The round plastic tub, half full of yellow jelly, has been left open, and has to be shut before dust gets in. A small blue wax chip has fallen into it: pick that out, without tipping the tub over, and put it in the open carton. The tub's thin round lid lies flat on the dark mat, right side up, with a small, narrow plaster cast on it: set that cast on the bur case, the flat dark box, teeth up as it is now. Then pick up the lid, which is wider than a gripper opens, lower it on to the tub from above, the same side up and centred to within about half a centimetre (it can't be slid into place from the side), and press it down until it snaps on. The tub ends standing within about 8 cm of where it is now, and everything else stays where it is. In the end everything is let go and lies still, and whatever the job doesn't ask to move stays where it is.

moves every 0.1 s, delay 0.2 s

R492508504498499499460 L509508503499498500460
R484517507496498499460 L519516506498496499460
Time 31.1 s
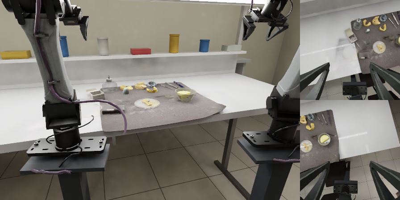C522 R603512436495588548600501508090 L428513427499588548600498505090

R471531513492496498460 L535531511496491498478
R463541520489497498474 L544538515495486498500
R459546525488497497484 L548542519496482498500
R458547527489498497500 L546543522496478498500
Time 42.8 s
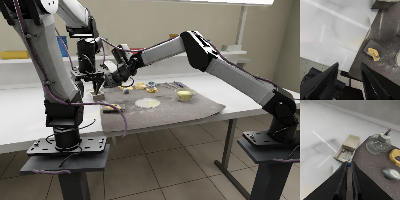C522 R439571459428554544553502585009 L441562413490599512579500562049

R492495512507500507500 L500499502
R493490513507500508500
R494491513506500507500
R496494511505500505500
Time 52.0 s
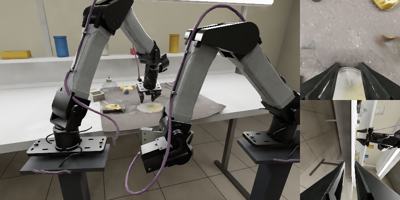C522 R512586394486516598497401515022 L496585450488592537595500530049

R499498500 L512500454494498498500
R499498500 L511500454494498498500
L510500453494498498500
R499498500 L509500452494498498500
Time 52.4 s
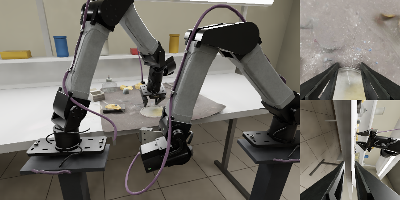C522 R512586394486516598497401515022 L501585440488592538596500530049

R499498500 L509500452493497498500
L507500457493497498500
L505500461493497498500
L502500468493497497500
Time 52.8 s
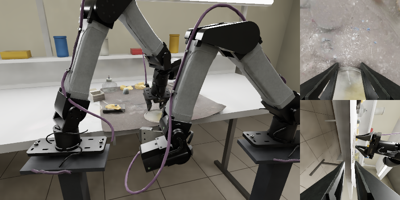C522 R512586394486516598498401515022 L505585429488591539596500529049

L500500472493497497500
L499500478492497498500
L498500482493497498500
L497500484493498498500
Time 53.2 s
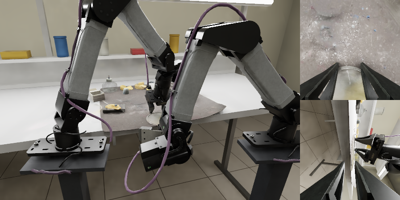C522 R512586394486516598498401515022 L506585424489591539596499530049

L497500484493498498500
L497500484493499499500
L498500484493499499500
L498500486493499499500
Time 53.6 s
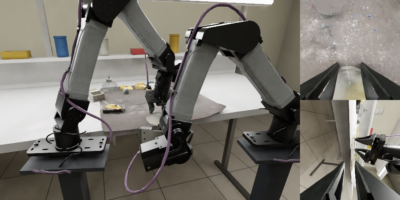C522 R512586394486516598497401516022 L506585423489592537595499531049

L498500491495499499500
L498500495
L498500498
L498500499
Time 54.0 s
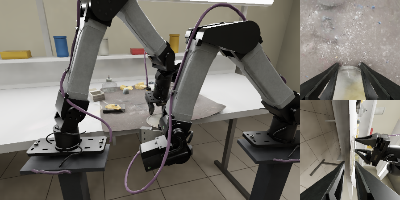C522 R512586394486516598497401516022 L506585420490594533595499531049

hold
L498500501
L498500501
hold
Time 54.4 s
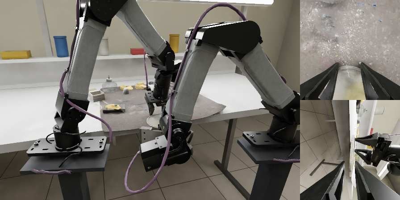C522 R512586394486516598497401516022 L506585420490594532595499531049

R500500500500500500478
R500500500500500500478
R500501499500500499493
R501508499497501499500
R501509499496501499500
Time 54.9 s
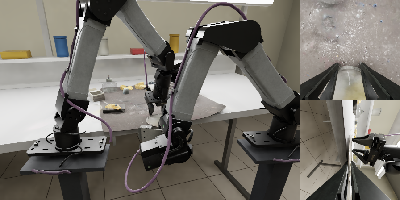C522 R511583394485512598498401512005 L506585420489594533595500532049

R501508499497501499500
R500503500497501499496 L499488505501505500500
R500498501497501500496 L496476509502510500500
R500487503497503500496 L493454516503520499500
R500475506497504500496 L490434525506527499500
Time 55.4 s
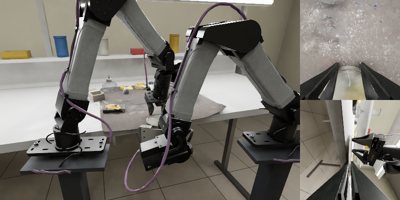C522 R511583394486513598497401512005 L505583420491595531596501527049

R500454511498506500497 L493424535509532498500
R502436516500507500497 L498423539510535498500
R507427528503508499497 L509433543510537499500
R512426538506508499497 L515441546510538499500
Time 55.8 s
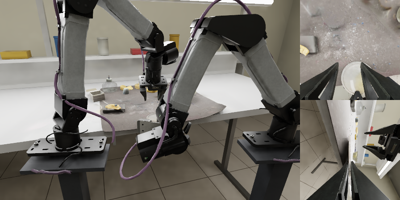C522 R511576397492520598499402520004 L500565426500594534600498504049

R519445544507507497497 L525454550510539499500
R523464545508505495497 L532463554510539499500
R520481540508503495497 L543480560510539499500
R513486537508502497497 L550491563510538500500
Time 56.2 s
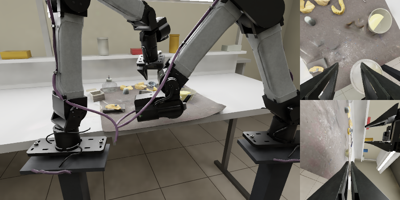C522 R518561410503522597503403522004 L505550439516592537595496470049

R508485537508502500497 L549495558510534499500
R509483540508503503497 L544494552510530498500
R515481548509505504497 L533491540509523497500
R519480555509507505497 L525490533509517497500
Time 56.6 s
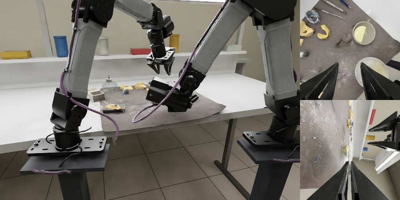C522 R527564424508522597496403523004 L520551456528591532579497439049

R523480560509508505497 L515491524508510498500
R524481563509508505497 L510492518507506498500
R523486555508506504497 L508493516506503498500
R520489545507505502497 L507492517506502497500
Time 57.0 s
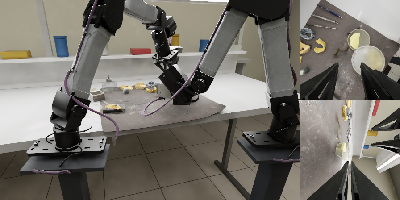C522 R534563441514521597500402521004 L523551458531590530572498431049

R514488531506504502497 L508492518507501497500
R510488522506503502497 L507492519507500497500
R504487513506503503497 L506493517507500497500
R502487507506503503497 L505494514506500497500
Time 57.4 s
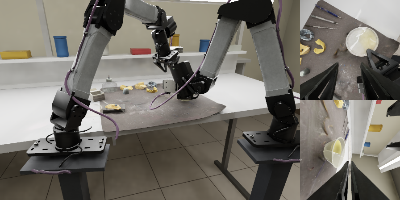C522 R541564453518520596500402521004 L523550459532590530571498429049

R502487504506504503497 L503495509504500498500
R503487504506505503497 L502497505
R504488503506505503497 L501499502
R504488503506505503497
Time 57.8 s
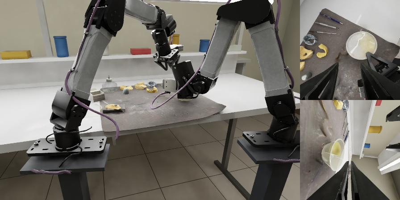C522 R540564454516520597500402520004 L525549462535588534571499429049

R504489503505505502497
R504491502504505502497
R504494501503504501497
R504498500
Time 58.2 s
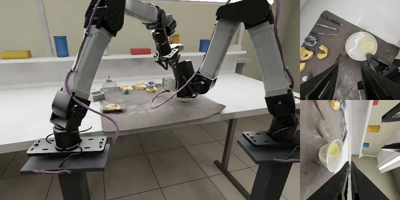C522 R540561455518516597503401516004 L525549463535587534571499429049

R503500499
R501501499
hold
hold
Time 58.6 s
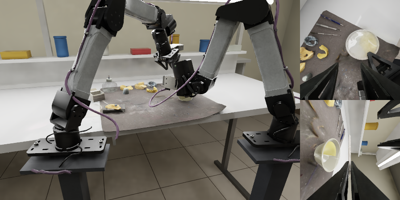C522 R541560455520515597503401514004 L525549463535587534571499429049

hold
R500502500
hold
hold
R500502499
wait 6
R500508500
R500514500
R500522500
R500524501
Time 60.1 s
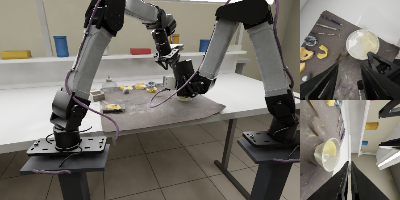C522 R541562455520516597502401515004 L525549463535587534571499429049

R499519502501499503497
R498512502502500504497
R498504503503500504497
R498505502502500503497
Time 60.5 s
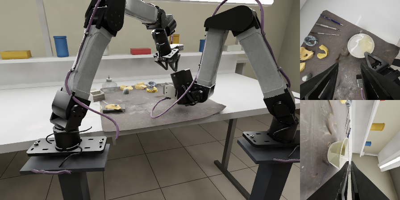C522 R542570455520517597500401517004 L525549463535587534571499429049

R498504502
R499504501
R499503501
R499503501
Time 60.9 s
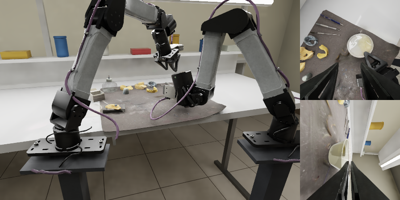C522 R541571455520515597503401515004 L525549463535587534571499429049

R499503501
R499503501
R499503501
R499503501
R499503501
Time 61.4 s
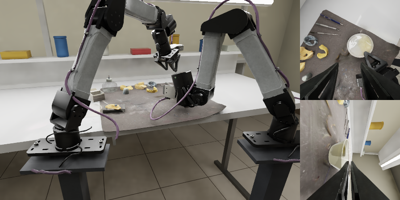C522 R541571455520515597504401514004 L525549463535587534571499429049

R499503501
R500502500
R500502500
R500502500
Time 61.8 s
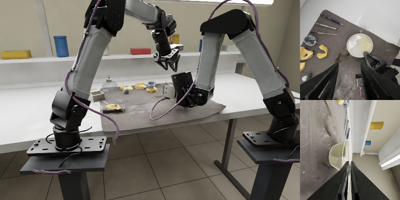C522 R541571455520515597503401515005 L525549463535587534571499429049

R500502500
hold
hold
hold
R501502499
R501502499
R501502499
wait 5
R501502500499500499514
R501502500499500499507
hold
R500496500
R500495500502500503500
R500495500502500503500
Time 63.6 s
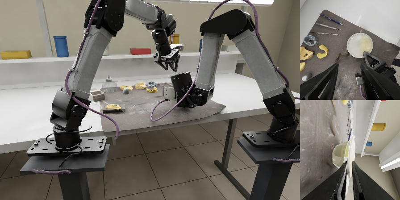C522 R541573455519517597501401517011 L525549463535587534571499429049

R500495500502500503500
R499494498502500502500 L490501499498496501500
R498494495 L479502497496492502500
R497494490 L460503494492484504540
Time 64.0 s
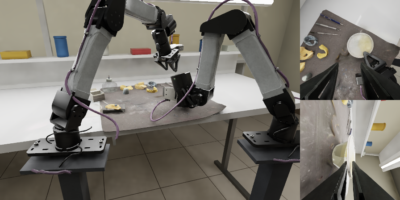C522 R541573455519517597501401517011 L524550462534588533571499430049

R496493485 L444500493490478505540
R495489478 L434492492489474504521
R494484474 L432483490490472504500
R494477475 L433481489491472504500
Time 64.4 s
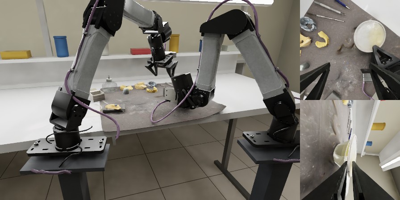C522 R541573451519517597501401517010 L508557460521594525584496446088

R495470478502503503500 L435484487491472504500
R494460490501503504500 L434488484489472505500
R491455499500503503500 L434491483488472505500
R485457514494501502500 L441489485490475505500
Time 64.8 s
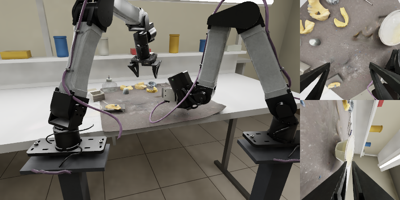C522 R538567445517519597500402519010 L488557458510598517596496472088

R479461524488499502500 L450488485492479505500
R480472532480497502500 L464486486495485504500
R484482534474496501500 L474485488496489503500
R491493530467497501500 L484485490499493501500
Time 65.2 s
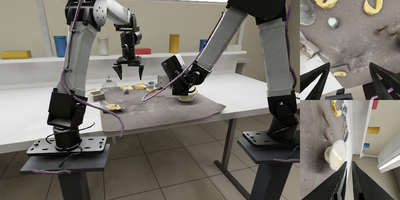C522 R532555454517530594504405530010 L474559456502600509600499492088

R496499525463497503500 L490484493500495501500
R503506518460499504500 L493483495502497500500
R509515510457501505500 L494483496502498500500
R513520500456503506500 L495483497503498500500
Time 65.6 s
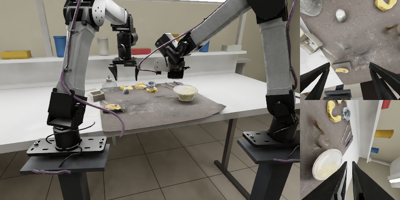C522 R531551466514554583510416553010 L472559455501600506600499495088

R515518493456505507500 L495483497503498500500
R516514487458507509500 L495485497502498500500
R517511483459509511500 L496490498
R517512479460511512500 L498497499
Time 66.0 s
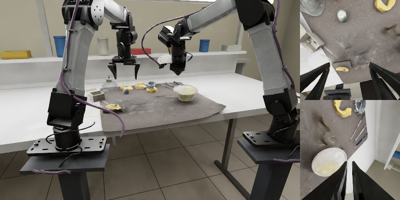C522 R536555471514583554520444581010 L471556454501600508600499496088

R516512477460512513500
R513519477464512513500 L501500502
R510525476468511513500 L501500502
R503526477477506509500 L501500503
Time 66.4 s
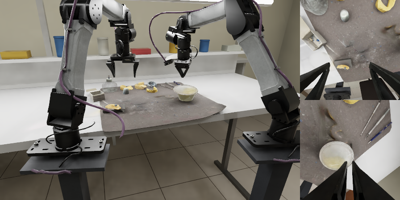C522 R543560471508598520538478590010 L470555453501600508600500497088

R496522483487502506500 L502500503
R492516490494500504500 L501500502
R491515493497499503500 L501502501
R491515498500499503500 L501503500
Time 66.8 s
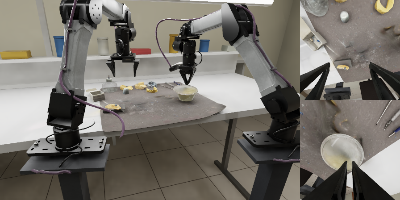C522 R546569467503600501546498589010 L470554454501600509600499497088

R491518500500498503500 L501503500
R492519500501498503500 L501503500
R492520500 L501503500
R493526499 L500503500
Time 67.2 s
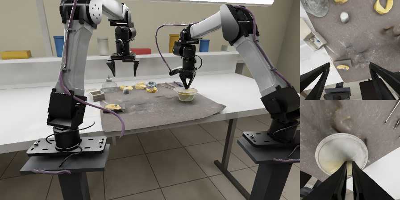C522 R546573466502600501546498589010 L470554454501600509600499497088

R493533499 L501503500
R493542499 L501503500
R493551499497498500500 L500503500
R493550499497498500500 L500503500
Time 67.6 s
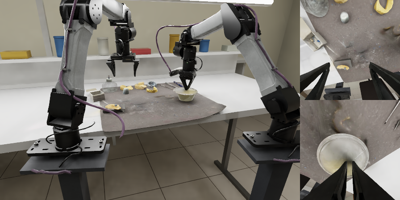C522 R546574466501600503546497589010 L470554454501600509600499497088

R493550499496498500500 L500502500
R493550499496498500500
R493550499496498500500
R493528498496498500500
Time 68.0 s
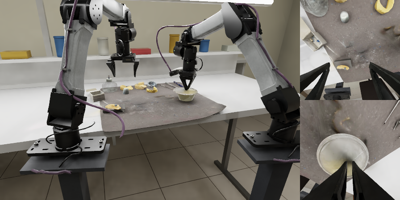C522 R546574466500600504546496589010 L470554454501600508600499497088

R493505498496498500500
R494491498496498500500
R496476497496498500500
R508460490498498500540
R520445483498498501540
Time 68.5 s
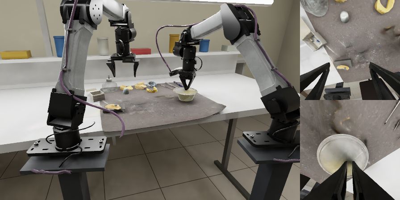C522 R545573467501600502546498589010 L470554454501600508600499497088

R525447479499498501540
R527447481500497501540
R518462485501497501531
R508478487500496501512
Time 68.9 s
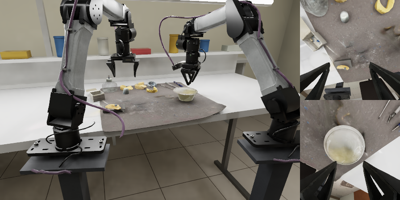C522 R552561464501600501548498588078 L470554454501600508600499497088

R501488490499496501500
R499490493499496501500
R498487495501496501500
R497487496501496502500
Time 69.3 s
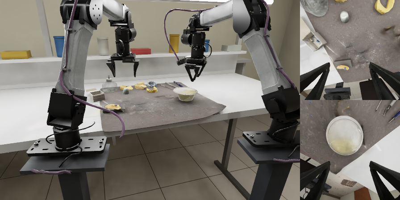C522 R554559462502600500547499588089 L470554454501600508600499497088

R497487497501497502500
R498488499502498502500
R498490500
R498493502
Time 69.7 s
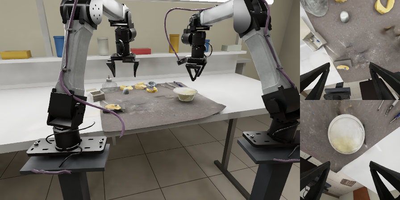C522 R554557461502600499545500589089 L470554454501600508600499497088

R499497502
hold
hold
hold
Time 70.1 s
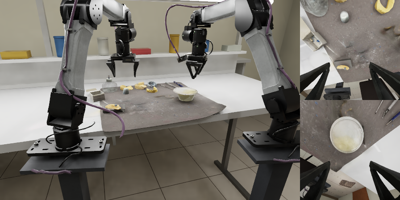C522 R554555461500600501545499589089 L470554454501600508600499497088

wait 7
R501510499
R503519496
R507534492
R509541490
R506544494
R504544500503500501500
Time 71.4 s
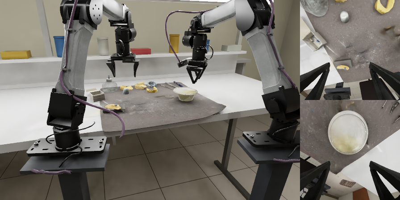C522 R556566457502600497545501589089 L470554454501600508600499497088

R497531507504500502500
R492520511504500502500
R491512510
R492512505
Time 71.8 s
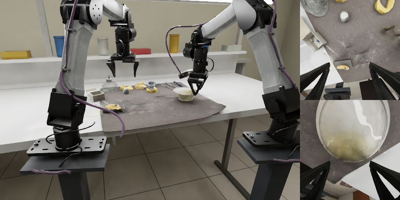C522 R556574457501600500545500589089 L470554454501600508600499497088

R494511503
R493511502
R494510500
R495510499497500499500
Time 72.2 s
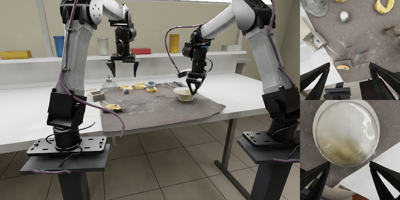C522 R554574460499600503544498590089 L470554454501600508600499497088

R497511497497501498500
R498511497497501498500
R498511496497501498500
R499511497497501498500
